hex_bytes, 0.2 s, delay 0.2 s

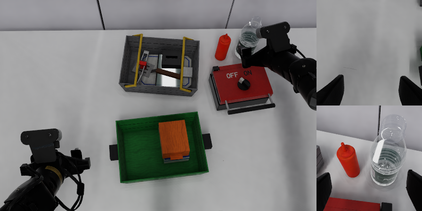R 267 777 545, -27 57 78, 95 3 30, 83. L -224 775 237, -6 79 61, 100 -1 10, 59. Camera 924, 0 90 43, 100 0 0

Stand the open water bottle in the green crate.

7F982C83D7E080A7FD27E800800800800800800665
